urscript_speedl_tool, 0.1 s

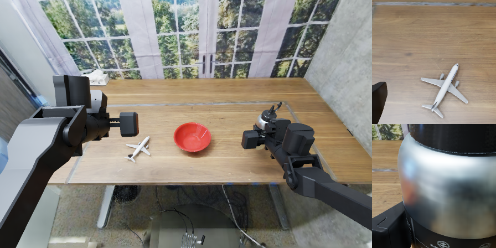R 268 465 421, -6 28 96, 100 0 6, 49. L -223 369 354, -4 66 75, 100 1 5, 86. Camera 650, -1 73 69, 100 1 0

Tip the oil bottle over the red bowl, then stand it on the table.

speedl(in_tool([0.009, 0.005, 0.002, 0.00, 0.00, 0.00]), a=5) # right
rq_move(205) # right
speedl(in_tool([0.000, 0.000, 0.000, 0.00, 0.00, 0.00]), a=5) # left
rq_move(0) # left
